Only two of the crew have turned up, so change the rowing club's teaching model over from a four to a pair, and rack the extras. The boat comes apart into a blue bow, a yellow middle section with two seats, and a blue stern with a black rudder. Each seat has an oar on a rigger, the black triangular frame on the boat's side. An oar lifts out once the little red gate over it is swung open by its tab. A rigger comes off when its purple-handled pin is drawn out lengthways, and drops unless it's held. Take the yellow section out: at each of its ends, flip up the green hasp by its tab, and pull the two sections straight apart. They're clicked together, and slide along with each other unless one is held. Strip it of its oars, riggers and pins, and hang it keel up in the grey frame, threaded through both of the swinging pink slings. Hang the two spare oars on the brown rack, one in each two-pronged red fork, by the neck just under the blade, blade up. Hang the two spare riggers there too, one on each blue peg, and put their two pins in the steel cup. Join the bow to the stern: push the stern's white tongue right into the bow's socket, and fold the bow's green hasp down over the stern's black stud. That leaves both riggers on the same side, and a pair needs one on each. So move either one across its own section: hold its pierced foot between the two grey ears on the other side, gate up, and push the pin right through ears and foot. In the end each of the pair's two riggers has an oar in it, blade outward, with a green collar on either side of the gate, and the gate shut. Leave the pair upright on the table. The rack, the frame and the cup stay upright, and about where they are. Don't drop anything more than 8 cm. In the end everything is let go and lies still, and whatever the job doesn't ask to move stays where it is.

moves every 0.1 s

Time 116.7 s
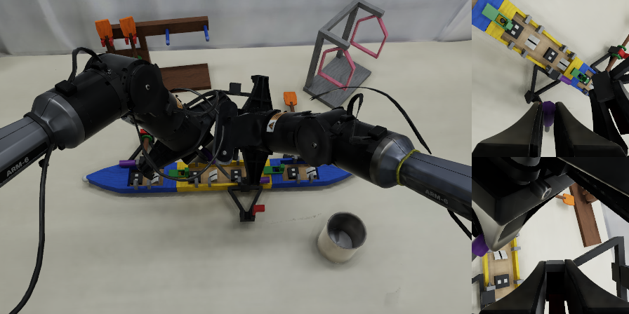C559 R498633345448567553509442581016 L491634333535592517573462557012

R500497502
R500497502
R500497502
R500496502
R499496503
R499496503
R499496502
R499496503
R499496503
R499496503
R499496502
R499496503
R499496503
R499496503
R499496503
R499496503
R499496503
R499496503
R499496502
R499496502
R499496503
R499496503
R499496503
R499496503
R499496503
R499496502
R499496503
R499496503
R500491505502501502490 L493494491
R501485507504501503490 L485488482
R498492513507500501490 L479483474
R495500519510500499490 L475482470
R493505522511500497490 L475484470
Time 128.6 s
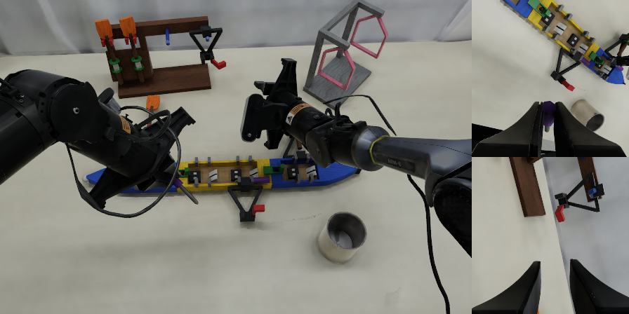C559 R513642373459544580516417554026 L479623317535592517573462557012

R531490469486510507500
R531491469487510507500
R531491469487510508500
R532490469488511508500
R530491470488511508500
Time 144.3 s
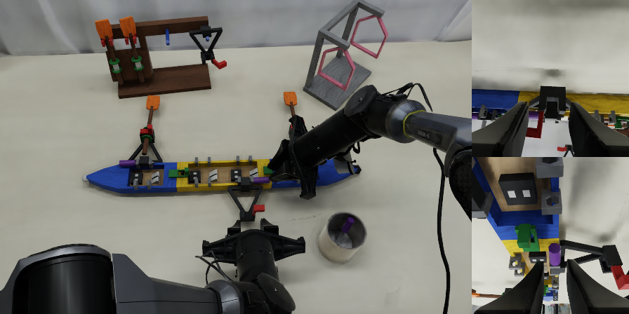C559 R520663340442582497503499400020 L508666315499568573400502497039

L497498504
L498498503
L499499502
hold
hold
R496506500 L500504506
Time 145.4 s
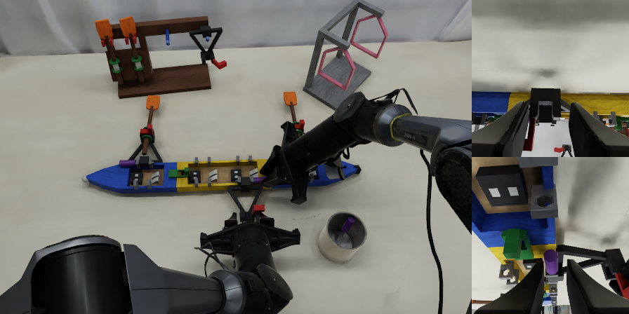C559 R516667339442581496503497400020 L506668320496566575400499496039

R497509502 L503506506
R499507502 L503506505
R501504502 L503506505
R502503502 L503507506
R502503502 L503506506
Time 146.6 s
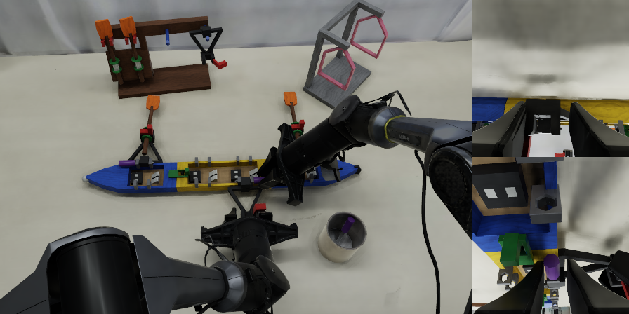C559 R515668339442581496503497400020 L506671323496567575400499496039

R502502501 L503501499
R501502500 L503501499
R501502499 L502501499
R501501499 L502501499
R501501499 L502501499
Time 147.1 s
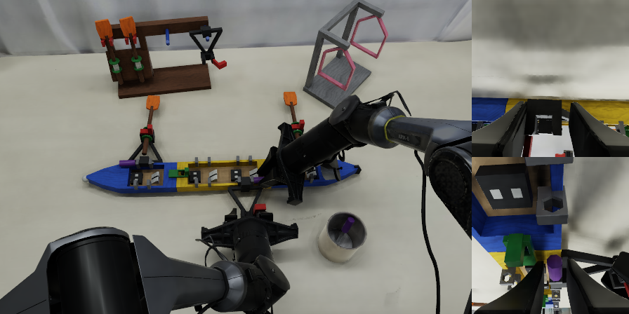C559 R515668339442582497503499400020 L507671323497567574400500496039

R501501499
R501501499
R501501499
R501501499
hold
R501501499500499500481 L501500500499500500477
R500500499500499500481 L500500500500500501477
R500500500500500500490 L500500500500500501488
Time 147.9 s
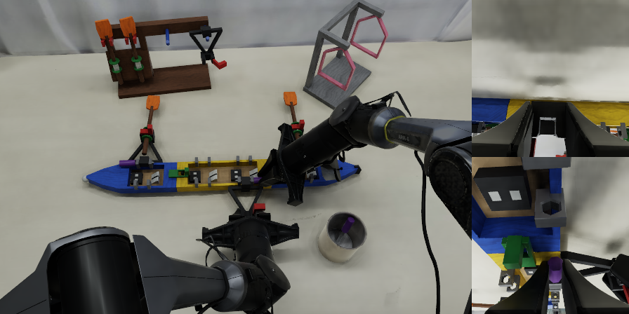C559 R515669339442582497503499400012 L507671323498567574400501496028

R500500500500500500490 L500500500500500500489
R501500500500500500490 L499500500500500501489
L499500500500500501489
R507500500
R514500500
R518500500
R522500499
R516500499
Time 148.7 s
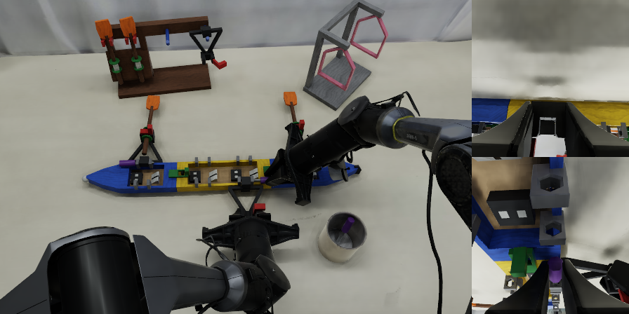C559 R519669340442581498503499400012 L507671323498567574400500497028

R515500499
R515499499
R516499499
R512499499
R511499499
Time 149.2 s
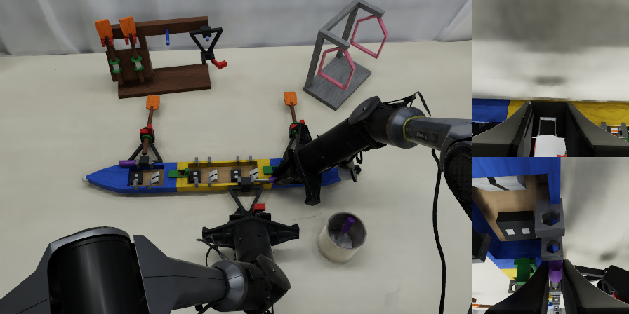C559 R523669340442581498502499400012 L507671323497567574400500497028

R511499499
R513499499
R513499499
R510499499
R507499498
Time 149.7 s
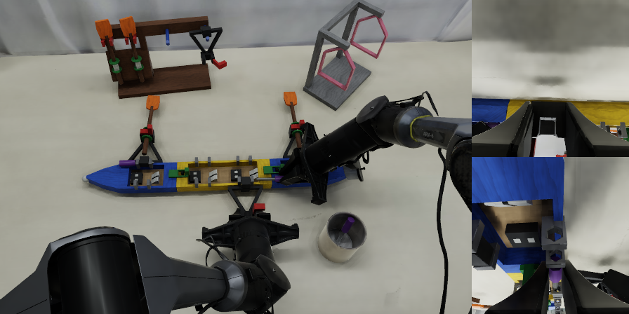C559 R526669340442581498502499400012 L507671323497567574400500496028

R505498498
R504499497
R504499497
R504498497
R504499497
R504499497
R504498497
R504499497
R504499497
R504498498
R504498498
R504487498 L500492497
R504476498 L501483494
R505465495501496498490 L501476492
R505459493503493496490 L500472491
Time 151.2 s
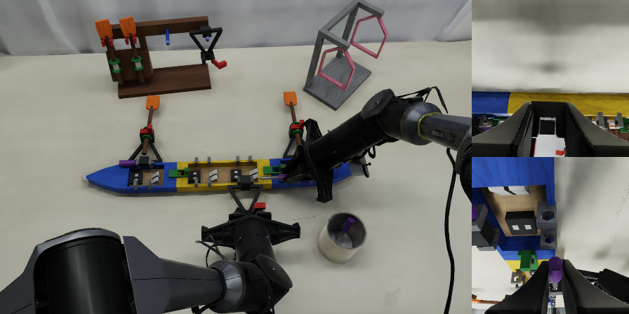C559 R527663339443582497505500400012 L507667322496567574400499496028

R509465489507489492490 L499471495500496495490
R512473485509485489490 L499472498499493491490
R514480484510483488490 L497476504499489486490
R514484482509482487490 L496479509499486483490
R514485481509482487490 L494482513499483482490
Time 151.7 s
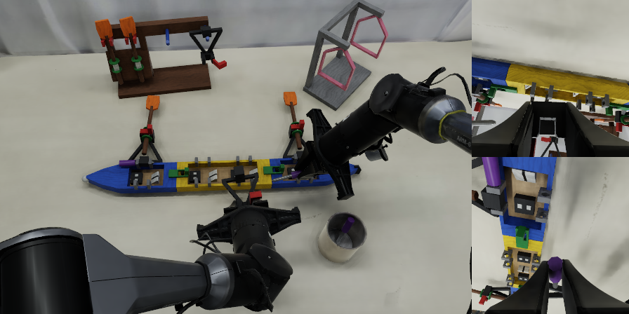C559 R532653334456590499524511404012 L505658322496568573402512483028

R514485481510482486490 L494484515498482481490
R515485482510482486490 L494485515498483481490
R515485483510482486490 L494485516499483481490
R516485484510481486490 L495486516499483481490
R516485484510481486490 L496487516499483480490
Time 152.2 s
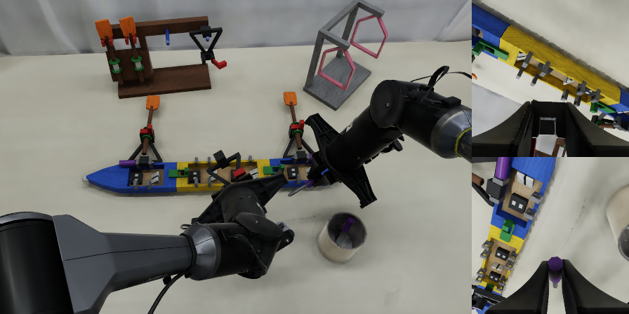C559 R537648328473596504549517415012 L500653329492570571415532459028

R516486484510482486490 L496487516499483480490
R516487483510482486490 L497487516500483480490
R517488483509482486490 L497488517500483480490
R517488484509482485490 L497488517500483480490
R518490484509482485490 L496488517500483480490
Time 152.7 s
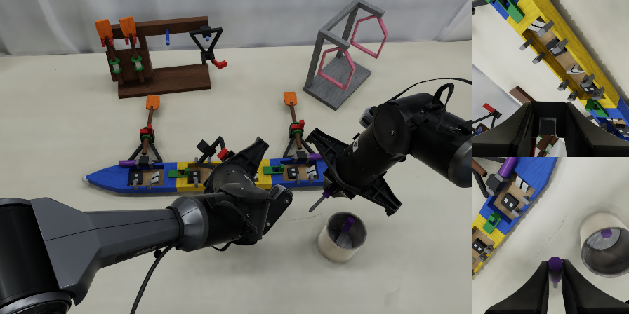C559 R542643321488599512572517432012 L496650336490572568438549439028

R518491483508482485490 L496487517501483480490
R519495483507481484490 L497487518501483479490
R519497483506481484490 L497487518501483479490
R518500485505482484490 L497487519501483479490
R517502486504483484490 L497487519501483480490
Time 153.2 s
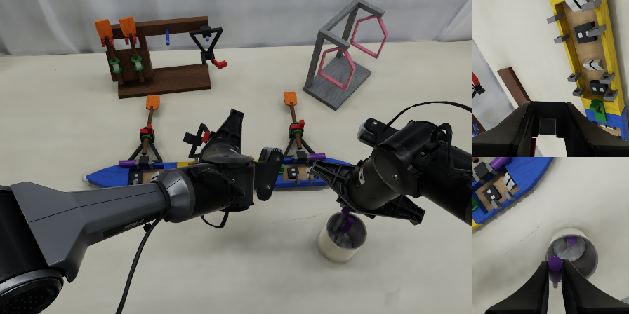C559 R548643315502598519588508452012 L492648342489574566465559428028

R512501492503488489490 L497488519502482480490
R508499497502494494490 L496488519502482480490
R505497500501497497490 L496489520502483480490
R504496500 L496490520502483480490
R503496500 L497490520502483480490
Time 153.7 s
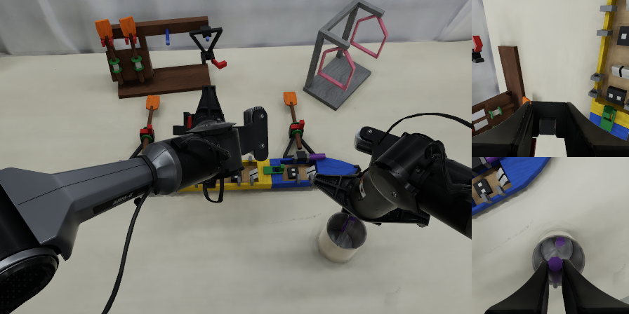C559 R550644313508597521592501461012 L488644351488575565503565424028

R503497500 L497490520503483480490
R503497500 L497491521503483481490
R504497501 L496492521503483481490
R504496501 L496492521503483480490
R504497501 L496491521503483480490
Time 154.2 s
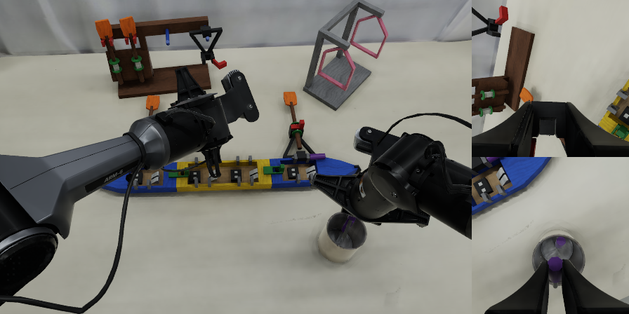C559 R550644312508597521592501462012 L483641358488576564537563432028

R503497500 L497490522503483480490
R503497500 L497491522504483480490
R504497501 L496491523504483480490
R504496501 L496491523504484480490
R504496501 L496490523504484480490
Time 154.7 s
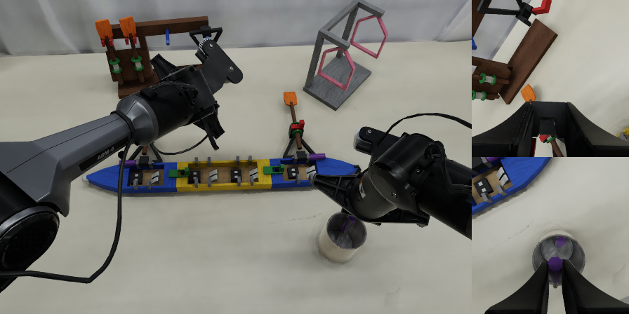C559 R550644312508597521592501462012 L479639367489577563566553447028

R504497501 L496489523505484480490
R504497500 L496489523505483480490
R503496500 L496489524505483480490
R503496501 L496489524505484480490
R504497501 L495489524506484480490
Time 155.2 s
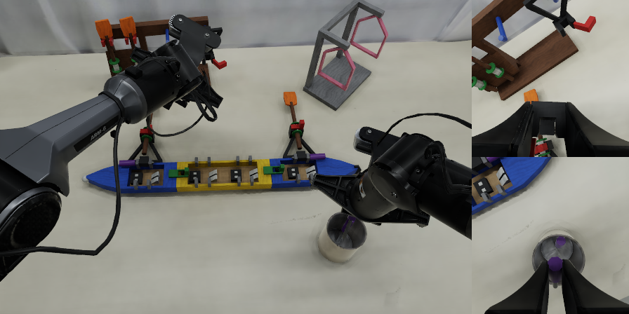C559 R550644312508597521592501462012 L475637375490576564587537469028

R504497501 L495489524506484480490
R504497501 L495488525506484479490
R504497501 L495488525506484479490
R503497501 L495487526506485479490
R503497500 L496488525506487482490
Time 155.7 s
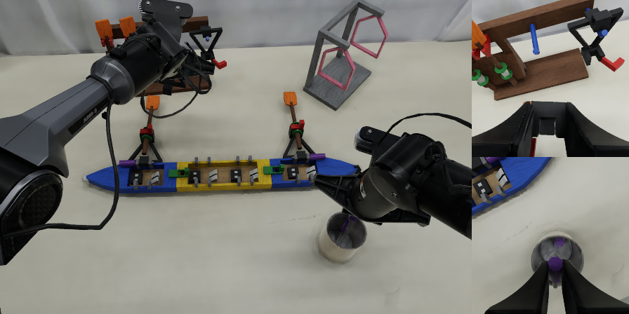C559 R550643313509597521593500462012 L471634384492575565599516494028

R502497500 L498489524506489485490
R501498500 L500490521506492488490
R501498500 L501491517505495490490
R501498501 L502491515504497493490
R501498501 L503492514504499494490
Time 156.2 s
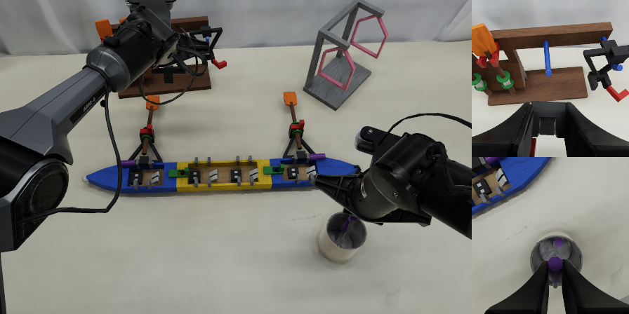C559 R550643312509597522593500462012 L469633390494574567600504505028

R501498501 L503492513504499496490
R501498500 L502494512503500497490
R501498500 L501494512503500497490
L501494510502500497490
L501494508502500498490
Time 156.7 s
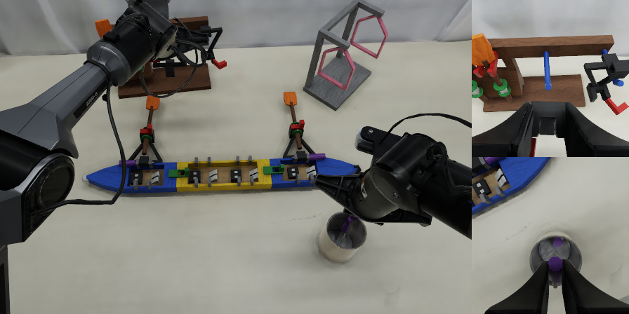C559 R550643312509597522593500462012 L469633394495573568600501507028

L502494505
L503494503503501499490
L503494503503501499490
L503494503503501499490
L503494503503501499490
L503494503503501499490
L503494503503501499490
L503494503503501499490
L503494503503501499490
L503494503
